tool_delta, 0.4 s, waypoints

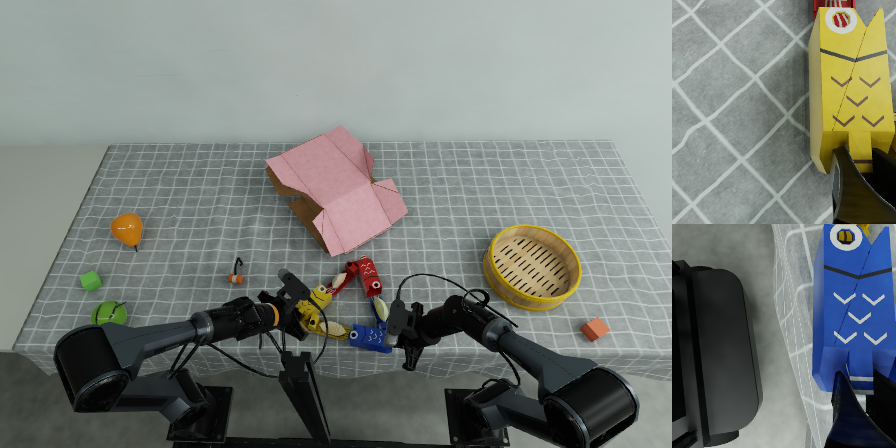R 108 889 290, -50 86 11, 24 1 97, 12. L -114 888 353, 33 88 35, 71 1 -70, 12. Camera 939, -2 82 57, 100 2 0

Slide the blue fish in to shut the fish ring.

R504513503500501500488 L512499507500500499488
